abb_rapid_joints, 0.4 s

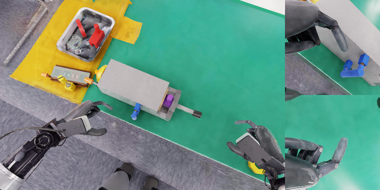R joints -24 -42 50 -96 0 2 13, 386 -183 133, 3 68 -73, 100 -4 0, 65, tips 45 104 136, 55 145 151, 32 95 72, 10 104 72, -13 111 70. L joints 31 19 1 -108 -11 -11 -17, 235 230 127, 24 -89 -39, -96 -26 -1, 65, tips 46 -106 134, 47 -150 153, 18 -97 70, -3 -104 71, -18 -108 68. Camera 203 77 759, 25 12 -96, 45 -89 0
T_ROB_R: MoveAbsJ [-24.3,-42.2,49.8,-96.4,-0.3,2.0,12.9], vmax, fine, tool0;
T_ROB_R: g_MoveTo 65.4;
T_ROB_R: Set_thumb [45.3,103.5,135.7];
T_ROB_R: Set_index [54.8,144.6,151.2];
T_ROB_R: Set_middle [32.3,95.3,71.7];
T_ROB_R: Set_ring [9.9,104.0,72.4];
T_ROB_R: Set_little [-13.2,111.4,70.1];
T_ROB_L: MoveAbsJ [31.4,19.1,0.6,-108.4,-10.6,-10.5,-16.5], vmax, fine, tool0;
T_ROB_L: g_MoveTo 64.9;
T_ROB_L: Set_thumb [46.4,-106.4,134.4];
T_ROB_L: Set_index [46.9,-149.7,153.2];
T_ROB_L: Set_middle [18.2,-96.7,69.6];
T_ROB_L: Set_ring [-2.6,-103.7,70.7];
T_ROB_L: Set_little [-18.5,-107.7,67.7];

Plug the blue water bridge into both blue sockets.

Stop;
